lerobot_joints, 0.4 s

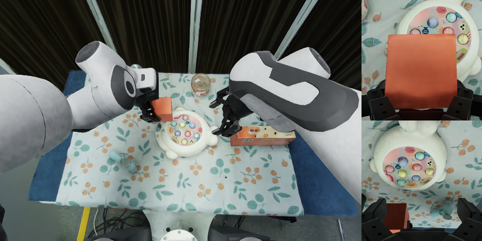R joints 9 -11 -5 -147 43 129 17, 423 -122 211, -1 54 -84, -100 -3 -1, 85. L joints -10 5 -5 -136 -36 143 56, 488 69 153, 1 -38 -92, -100 -5 1, 62. Camera 146 -23 824, 41 1 -91, 0 -100 -1
{"right_j1.pos": 8.6, "right_j2.pos": -10.7, "right_j3.pos": -4.7, "right_j4.pos": -147.0, "right_j5.pos": 42.9, "right_j6.pos": 129.3, "right_j7.pos": 17.2, "right_grip.pos": 100, "left_j1.pos": -10.2, "left_j2.pos": 5.4, "left_j3.pos": -5.2, "left_j4.pos": -136.4, "left_j5.pos": -36.1, "left_j6.pos": 142.8, "left_j7.pos": 55.7, "left_grip.pos": 73}

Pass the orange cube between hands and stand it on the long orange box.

{"right_j1.pos": 9.3, "right_j2.pos": -11.5, "right_j3.pos": -3.8, "right_j4.pos": -147.3, "right_j5.pos": 43.7, "right_j6.pos": 130.0, "right_j7.pos": 19.9, "right_grip.pos": 100, "left_j1.pos": -14.3, "left_j2.pos": 2.0, "left_j3.pos": -9.0, "left_j4.pos": -140.8, "left_j5.pos": -37.1, "left_j6.pos": 147.2, "left_j7.pos": 50.1, "left_grip.pos": 26}
